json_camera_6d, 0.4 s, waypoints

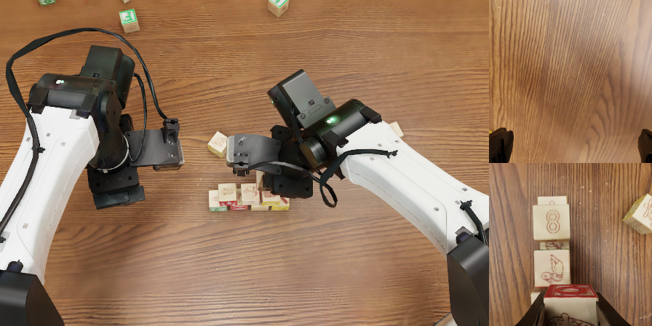R 33 23 836, -43 28 86, 0 -95 31, 29. L -184 19 797, -1 33 94, 23 92 -32, 78. Camera 890, 0 -33 -94
{"right": {"position": [0.033, 0.023, 0.836], "rotation": [-0.903, -0.138, -0.407, 0.004, -0.949, 0.314], "gripper": 0.029}, "left": {"position": [-0.184, 0.019, 0.797], "rotation": [0.974, -0.209, 0.085, 0.226, 0.919, -0.324], "gripper": 0.078}}

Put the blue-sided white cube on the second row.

{"right": {"position": [0.026, 0.040, 0.840], "rotation": [-0.891, -0.142, -0.430, -0.019, -0.937, 0.348], "gripper": 0.018}, "left": {"position": [-0.188, 0.029, 0.793], "rotation": [0.980, -0.188, 0.071, 0.201, 0.921, -0.334], "gripper": 0.078}}
